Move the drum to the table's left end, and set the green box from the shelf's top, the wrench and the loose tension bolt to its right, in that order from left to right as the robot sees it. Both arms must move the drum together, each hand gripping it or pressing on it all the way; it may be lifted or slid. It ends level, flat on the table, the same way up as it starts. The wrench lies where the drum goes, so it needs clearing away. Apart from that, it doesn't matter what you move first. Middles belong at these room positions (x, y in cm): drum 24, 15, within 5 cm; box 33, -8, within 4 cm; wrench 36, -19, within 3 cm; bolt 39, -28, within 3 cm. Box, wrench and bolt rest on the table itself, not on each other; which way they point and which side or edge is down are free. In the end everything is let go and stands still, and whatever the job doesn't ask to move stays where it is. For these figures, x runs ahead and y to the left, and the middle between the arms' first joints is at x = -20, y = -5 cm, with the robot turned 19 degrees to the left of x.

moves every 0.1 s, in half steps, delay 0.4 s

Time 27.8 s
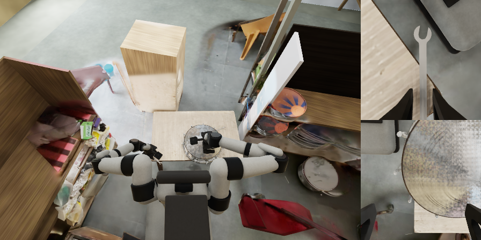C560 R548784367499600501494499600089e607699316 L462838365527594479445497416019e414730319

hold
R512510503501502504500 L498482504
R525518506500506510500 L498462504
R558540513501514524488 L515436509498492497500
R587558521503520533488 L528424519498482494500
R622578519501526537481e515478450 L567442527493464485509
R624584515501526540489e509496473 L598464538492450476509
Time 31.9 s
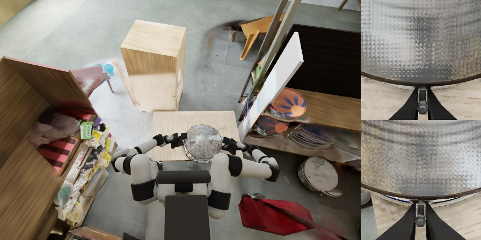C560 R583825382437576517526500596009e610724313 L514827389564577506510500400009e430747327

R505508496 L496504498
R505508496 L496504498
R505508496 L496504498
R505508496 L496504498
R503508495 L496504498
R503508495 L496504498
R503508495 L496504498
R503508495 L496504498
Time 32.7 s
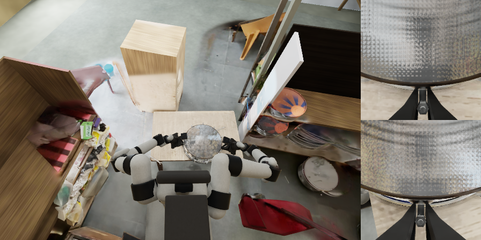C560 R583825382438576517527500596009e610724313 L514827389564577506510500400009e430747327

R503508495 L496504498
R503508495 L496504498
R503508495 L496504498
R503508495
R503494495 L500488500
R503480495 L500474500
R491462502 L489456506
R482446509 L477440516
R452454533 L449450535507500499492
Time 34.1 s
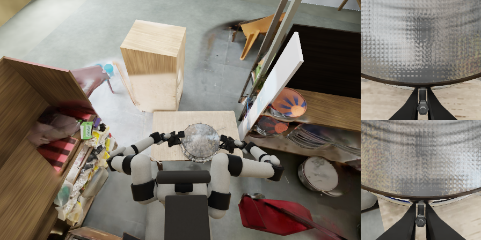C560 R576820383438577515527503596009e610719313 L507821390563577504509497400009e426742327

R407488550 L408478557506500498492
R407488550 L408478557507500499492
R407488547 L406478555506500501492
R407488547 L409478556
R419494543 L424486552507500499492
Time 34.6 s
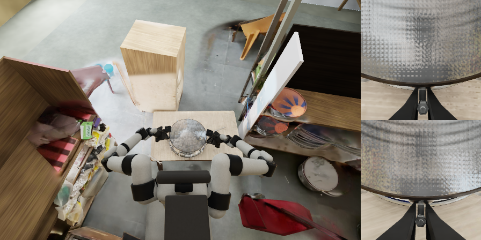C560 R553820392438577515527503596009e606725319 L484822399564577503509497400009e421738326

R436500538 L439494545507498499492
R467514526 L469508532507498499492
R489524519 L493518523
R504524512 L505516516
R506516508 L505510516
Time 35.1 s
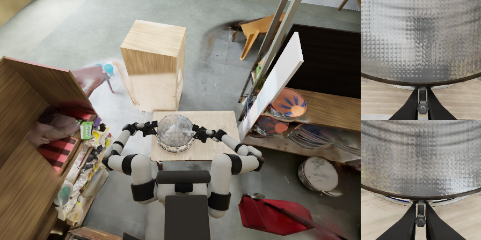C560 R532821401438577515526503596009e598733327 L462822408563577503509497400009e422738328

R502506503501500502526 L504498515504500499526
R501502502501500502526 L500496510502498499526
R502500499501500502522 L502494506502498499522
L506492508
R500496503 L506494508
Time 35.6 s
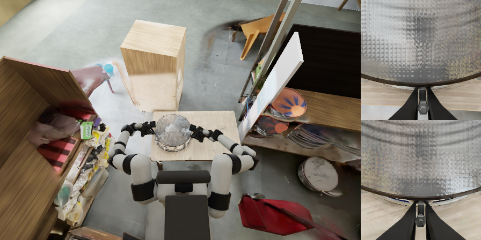C560 R529826404439577516527501596010e593738330 L459827410563577505509499400010e427742330

L506494508
R500496503 L506492508
R500496503 L506492508
R500496503 L506492508
L508492507
L508492507
L506492508
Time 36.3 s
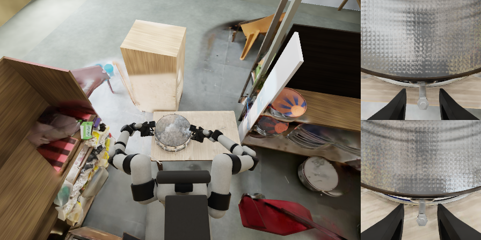C560 R529826404439577516527501596033e593738330 L458827411563577505510498400033e427742331

L506494508
L508494507
L508492507
L508492507
L505494506
L505494506
L508492507
L508492507
R506492498 L497480505
R512486496 L485468504
R532476498501498494500 L454448496502488503505
R542470502501496492500 L431440486499476506505
R560480514504488476500 L398436476499458511510
R565500518504480464500 L378436471498446514507
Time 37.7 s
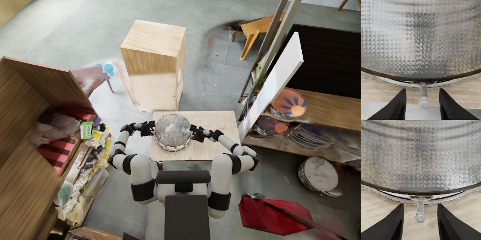C560 R530826404438577517527501596033e594737329 L458826411564577505510499401033e425740329

R568512523504478456500 L376434462497442512511
R566512529505480458500 L377436459495440514508
R560512532505478458500 L380434460495440514512
R562514530505478458500 L384432462495442514508
R560512532505478458500 L384432462495442514511
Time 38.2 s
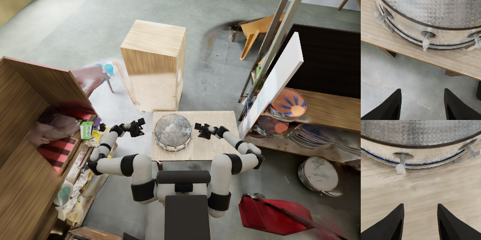C560 R544822407452586515517492598033e596730330 L438812405556580521540497408044e410725317

R560512532506478459500 L384432459495442514508
R557510531506476459505 L386434457495442514511
R556512530506476459505 L388434458495442514508
R556512530505478458500 L389436462495442514512
R555512531506478459500 L388438463495442514508
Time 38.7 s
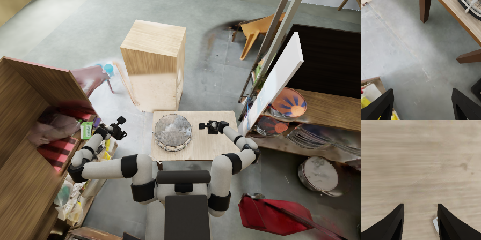C560 R563825416484598515495484599033e592727336 L408796396530586540581499441061e403704304

R544510527504480466500 L382456483494440512511
R534508524503482472500 L372474496493438513508
R518506516502488480500 L390494522496448511510
R507504512503490488500 L420514534498456507506
R496502508502494493500 L452518530498470504506
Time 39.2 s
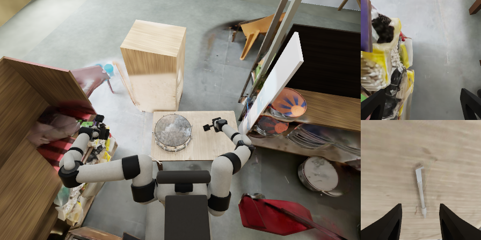C560 R581827424516596521472484595037e586727340 L379782386499590543599507489077e403692299

R494500505 L478518520498482501500
R491500502 L496512511498494501500
R491500502 L501504507
R494500502
R494500502 L504502502
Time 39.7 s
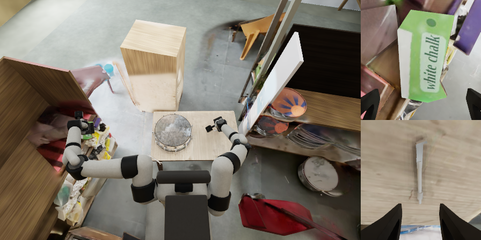C560 R586828426527593524464487592037e582728343 L354780389475590535595515529088e403700307

R494500502
R494500502
R494500502
R496498501
L504500502
L504500502
L504500502
L502500503
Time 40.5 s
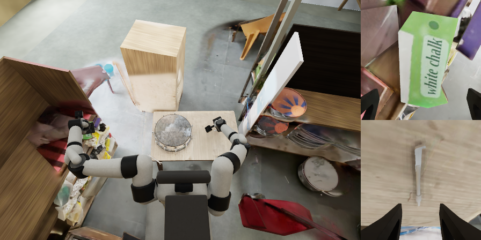C560 R585829426527593524463487592037e582728343 L353781390474590535594516530089e404703309

L504500502
R499510506 L504500502
R499520508
R497534512
R490546513
R485542504 L504500502
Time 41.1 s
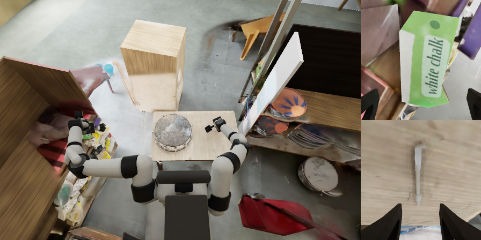C560 R586828427528593524463487592037e581729343 L353781390473590534594516530089e404703309

R479532493
R485522491
R494516492
R499512493
R497512492
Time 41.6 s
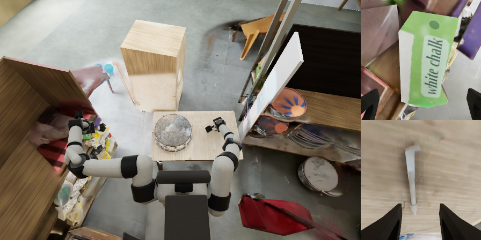C560 R587835429529592525463487592037e573733346 L353781390473590534594516530089e404703309

R498510494
R497510492
R498508494500500503462
R502506496500500503462
R498506497500500503476
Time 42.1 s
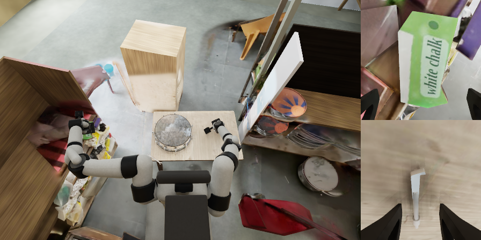C560 R585838428528593525462487592037e573735346 L353781390473590534594516530089e404703309

R498504497498500501493
R498504497498500501493
R499504496498500501493
R499494496
R499486496
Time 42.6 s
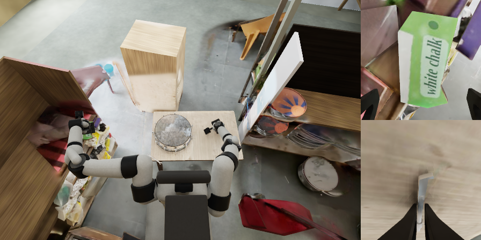C560 R585838428528593525462487592008e573735346 L353781390473590534594516530089e404703309

R503466498
R513444500
R517448502
R517462502
R512486496
R507500492
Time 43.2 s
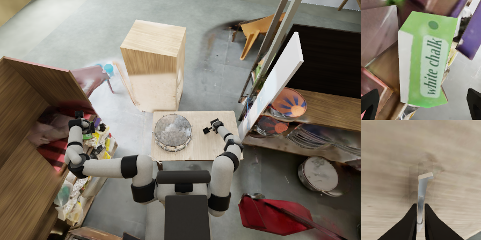C560 R582835427526593525461487591008e576733345 L353781390473590534594516530089e404703309

R505502493
R505504493
R504504492
R505504493
R505504493
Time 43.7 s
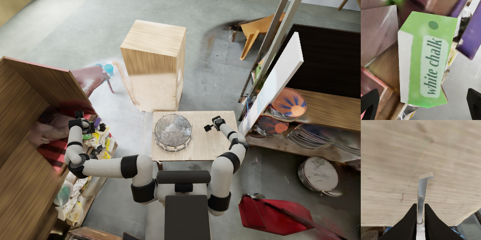C560 R584828428527593526461486591008e581728344 L353781390473590534594516530089e404703309

R505502493
R505502493
R505504493
R506504495
R506502495
R503502495
R503502495
R506504495
R520502484500500500493
R530500474500498500493
R569496446503494500493
R597492429504490502493
R618498418506488501493
R616500422506488501493
R568530447501494502493
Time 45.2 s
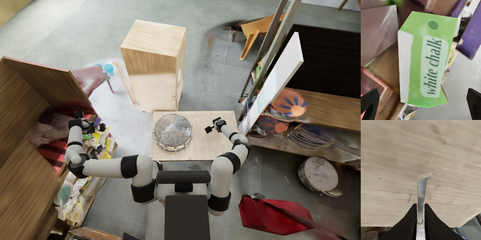C560 R586828424525593527459485590007e585727341 L353781390473590534594516530089e404703309

R527558469
R488556491
R480538500
R489514506
R501502504
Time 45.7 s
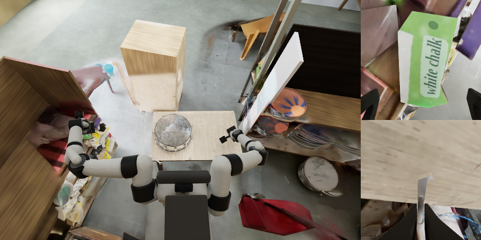C560 R609830409524592532453482586007e598721331 L353781390473590534594516530089e404703309

R500498503500500500514
R501498504500500500513
R501500502500500500512
hold
hold
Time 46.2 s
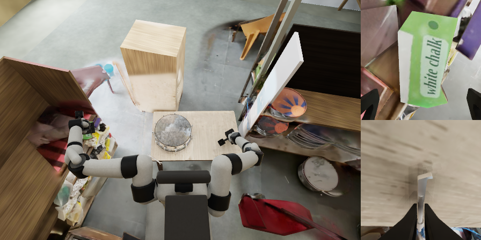C560 R607837408522592531452482586008e595727332 L353781390473590534594516530089e404703309

hold
hold
hold
hold
hold
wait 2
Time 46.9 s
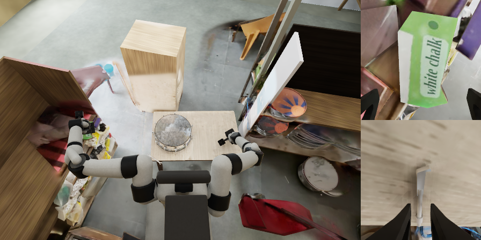C560 R607837408522592532452482586019e595726332 L353781390473590534594516530089e404703309

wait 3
R500482500
R499464498
R481432492500502503500
R476414483500508503500
R441420473499516511500
R412432465496524518500
R389446455493524521500
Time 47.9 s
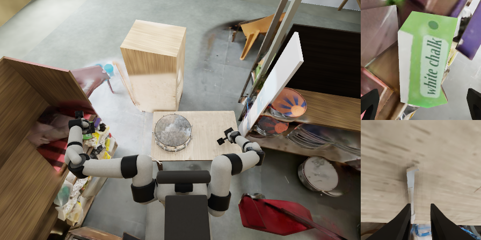C560 R604833409520593532451481585019e597723331 L353781390473590534594516530089e404703309

R386450452493524521500
R386454452495524519505
R391458455495524519505
R382472450493524521500
R375482450493524521500
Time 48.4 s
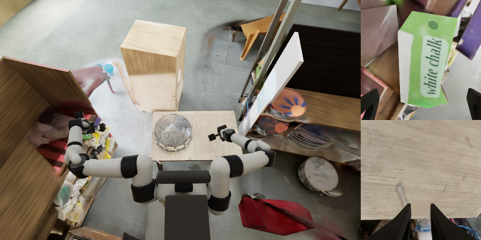C560 R581815402511595528468476592019e602711326 L353781390473590534594516530089e404703309

R363490455494522522500
R357500454494520525500
R361502456496522524500
R362506450494522522500
R359504450493522523505
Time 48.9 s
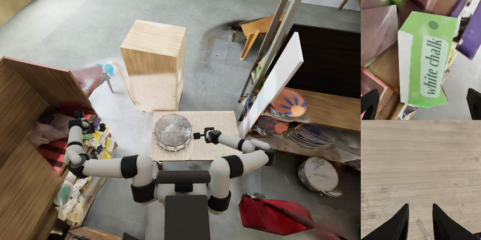C560 R552807392499597523492477597024e601711327 L353781390473590534594516530089e404703309

R358504448493522523505
R360504447493520523505
R356506442491520525500
R357512444493522526500
R357520447493522526500
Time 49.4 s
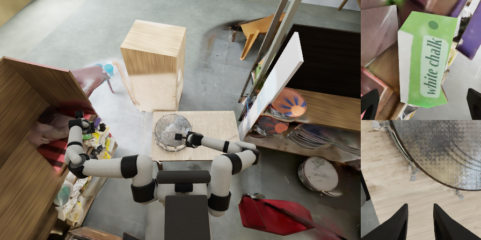C560 R519806383485596523516480597026e591731333 L353781390473590534594516530089e404703309

R368548448491524525500
R381566456493524523500
R399582462493522523500
R413588467494520522500
R446568479497516515505
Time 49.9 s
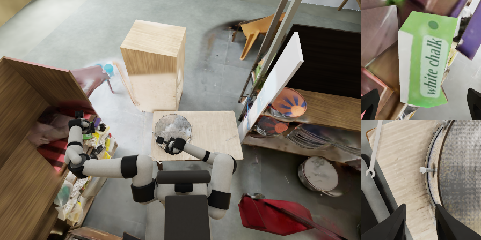C560 R485810372470592524537489592029e569760327 L353781390473590534594516530089e404703309

R465544484497510510505
R483516495498506504500
R494500505e489506489
hold
R501502492
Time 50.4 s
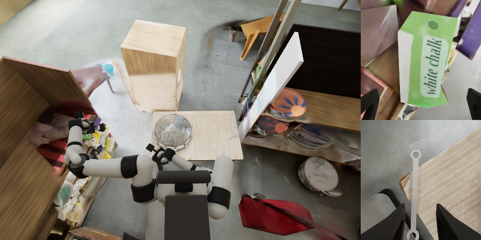C560 R464828364459588525553500585032e552774313 L353781390473590534594516530089e404703309

R498500491
R499500493
R499500493
R499500493
R499500493
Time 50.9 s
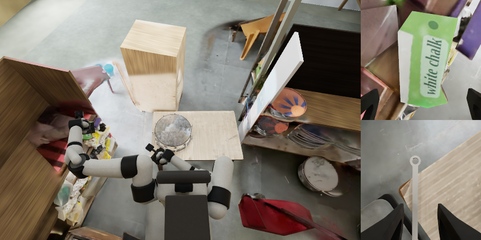C560 R463829366459587528555500583033e549775311 L353781390473590534594516530089e404703309

R499500493
R499500493
R499500496
R499500496
R499500496
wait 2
R493512501 L498510501
R485522507500498500500 L498522501
R474534513500496500494 L499534506499498498500
R471536518503496500494 L496540508500496500500
R480526516 L497536510
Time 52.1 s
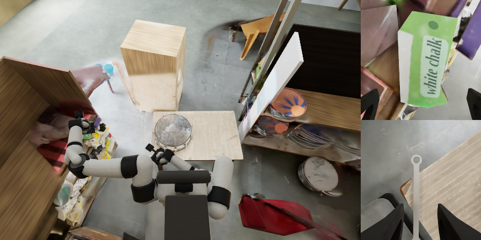C560 R463829365459587527555500584033e549775311 L354781390473590534594516530089e404703309

R491516507 L497532510
R501512504e496506488 L493524508
R504512502e497506487 L493518508
R503512498 L496520508
R502508496 L496520508
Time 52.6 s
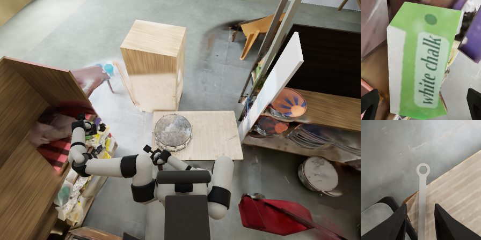C560 R458837366458587525553501585028e545774313 L353789390473591532594517531089e404708312

R504508499 L499516508
R506510498 L499514508
R506508498500500500472 L498508507503500498460
R504506499500500500472 L499504506503500498460
R506506501500500500485 L499500506502500499460
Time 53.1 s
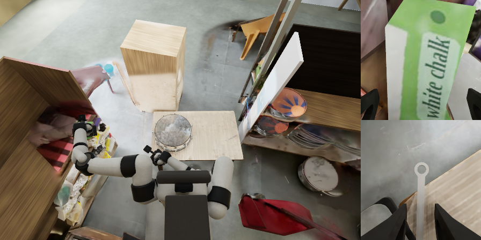C560 R459839367458587526553500585028e544775311 L352794391472590532593518532089e405712314

R505506503500500500494 L499498506502500499460
R504506502500500500494 L501498504502500499460
R506506501500500500494 L501500504502500499460
R506498501 L504490502
R504488502 L506480501
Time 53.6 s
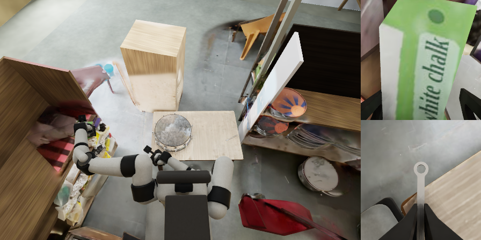C560 R458839366458587526553501585007e545775311 L351795392472590532593517532074e406713315

R506468501 L513458497
R503450500 L509442488
R501454502 L501440492
R502470499 L493452495
R506490498 L496478495
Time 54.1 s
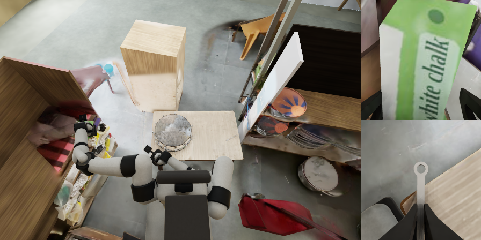C560 R459837366458587526553501585007e545775311 L354795392475591533594515532074e405712314

R504498499 L499492496
R504502499 L499496498
R504502499 L497494500
L496494498
L496494498
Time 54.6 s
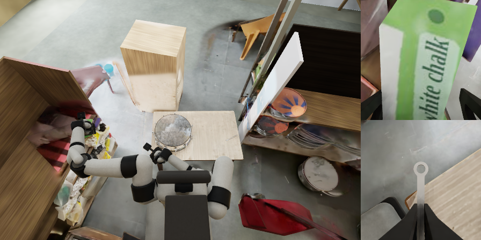C560 R459829366457587525553502585007e546775311 L355786391474591533594515532074e404706310

L497494500
L497494500
L497494500
L497494500
L497494500
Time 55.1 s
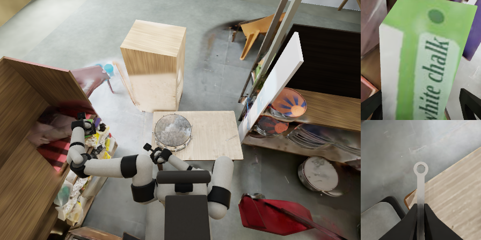C560 R459830366457587525553501585007e546775311 L355786390474591533594515532074e404706310

L497494500
L498496501
L498496501
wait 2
R508484504500504500494 L508498501501504502490
R517468509500506500494 L520496500501508502490
R539430518501514502494 L546494500501516502490
R563406525500518500494 L561488500501524502490
R590402541500524500494 L582486502501530502490
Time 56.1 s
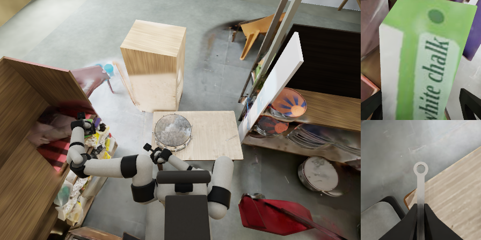C560 R460829366458587526553501585007e546775311 L355785390474591533594516531074e404705310

R606414544500526500494 L591482503500534503490
R627448553500526500494 L600486508500534503490
R634476548499524498494 L598490512502534503490
R645500552498524497494 L600498518502534503490
R646504553500522497494 L602502520500534503490
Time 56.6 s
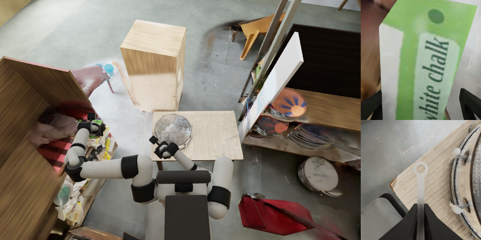C560 R473808372461587532564500577007e551776310 L371785390480591537598516513074e403699305

R643502556500522500494 L605506524500534503490
R640502553498522501494 L615510527501534502490
R637502555501522502494 L619514526500534500490
R636504554501522502494 L618514524498532501490
R635518549498520501494 L621510525500532500490
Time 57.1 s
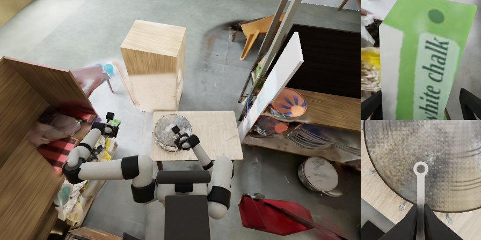C560 R508803385470587539579500562007e566774308 L396784392489591541597519484074e403696303

R636530551498522501494 L624510525500532500490
R633550551500522500494 L624512522500530500490
R628560550501522502494 L625510524501528502490
R624574545498522501494 L630510520501528502490
R625576547500522500494e519482518 L630510520500528500490
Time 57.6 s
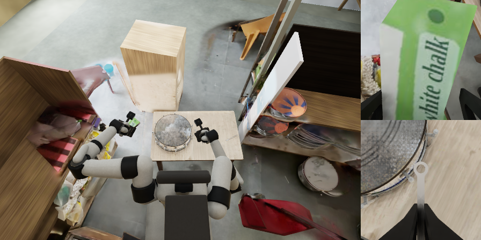C560 R542804399478587544589500545007e579770307 L423787397499591541589519458074e405702309

R613570547501520502494e511482524 L629508519500526500490
R604562543503520500494 L628508517500524500490
R563562529503512500494 L625510517501522502490
R524564517 L624512515501520502490
R499550508 L625510514500520500490
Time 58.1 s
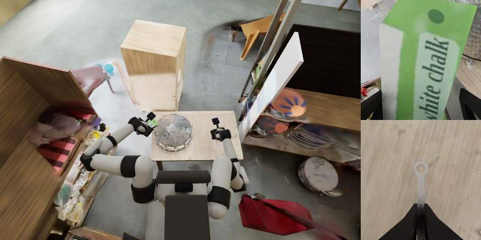C560 R572822410486587546596501528007e585767308 L453790401507592539576520439074e410712320

R491534505 L625510511500520500490
R494512505 L623508511500518500490
R493500508 L626510508500518500490
R495500507501500502514 L623508508501516502490e585546540
R494500505501500502514 L625508507501516502490e590542537
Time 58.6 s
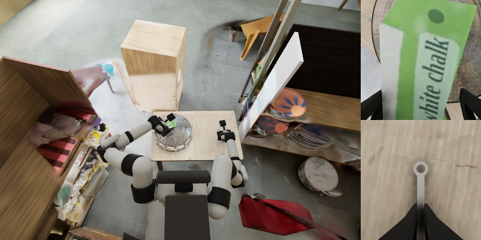C560 R586837414491588547598499520007e584765313 L482793404513592537564521426074e423723333

R495500504501500502512 L628512501498514497490
L624512500496514498490
R499484498 L622512496497514500490
R499466496 L623506498497514500490
R525436486501500502506 L624506500497514500490
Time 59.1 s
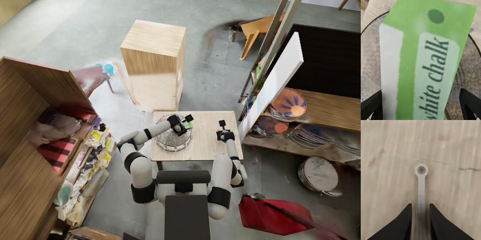C560 R585837415490587548598500520018e583766313 L509795407515592536553524419074e442731344

R562418472500502500506 L622504501499514498490
R603428453499500498516 L620518500499516498490e608488505
R616448440499500498513 L614532500499520498490
R627462431496500498518 L588564495497524500490
R618466433497500500511 L566586494497528500490
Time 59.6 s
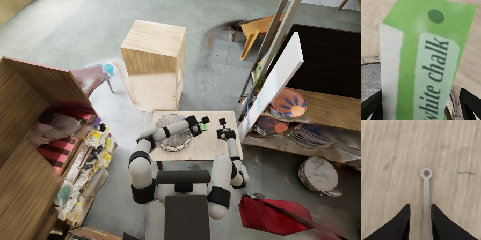C560 R586827414489587549598501520022e586764310 L535799407516593532544522413074e465732349

R581470454498498501510 L533598494497524500490
R553480471500498500505 L515600490496522501490
R515496486 L506586488494516499490
R508500494 L509570485496510498490
L514550489496504495490
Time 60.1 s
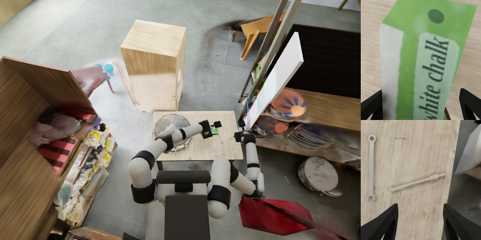C560 R614813401491587548598500519046e600757298 L555813409521593529527523407074e487729348

L512544486495502497490e507538489
L512534483495502497490e490548490
L508528484
L497520490
L498512491
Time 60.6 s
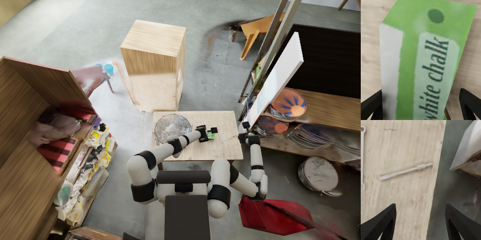C560 R618812398490587548598500520049e602755296 L552832410521594527518524405074e497733344

L501508489
L503506490
L501506492
L501506492
L501506492
